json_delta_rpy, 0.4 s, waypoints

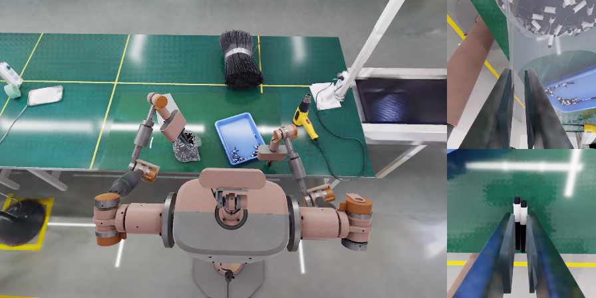R 431 -208 42, -1 -1 -100, 1 -100 1, 7. L 481 236 172, -26 -40 -88, 93 -36 -10, 8. Camera -189 6 1354, 47 3 -88, 3 -100 -1

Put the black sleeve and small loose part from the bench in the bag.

{"right": {"position": {"x": 0.6, "y": 0.1, "z": 8.3}, "rotation": {"roll": 0.5, "pitch": -0.3, "yaw": -0.2}, "grip": 0.03}, "left": {"grip": 0.04}}
